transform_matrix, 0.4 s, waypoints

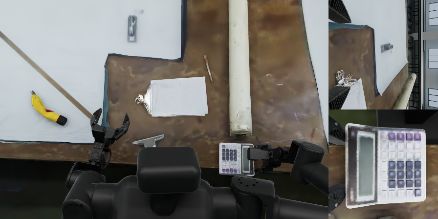R 197 -396 11, 0 21 -98, 100 -2 0, 75. L 367 229 139, 95 -14 -29, -15 -99 -1, 108. Camera 16 -5 1255, 30 2 -95, 5 -100 -1
right matrix: 0.015 1.000 0.005 0.197 0.978 -0.015 0.208 -0.396 0.208 0.001 -0.978 0.011; gripper: 0.075
left matrix: 0.283 -0.146 0.948 0.367 -0.049 -0.989 -0.137 0.229 0.958 -0.007 -0.287 0.139; gripper: 0.108

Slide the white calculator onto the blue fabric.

right matrix: 0.049 0.999 0.018 0.197 0.967 -0.052 0.249 -0.342 0.250 0.005 -0.968 0.012; gripper: 0.076
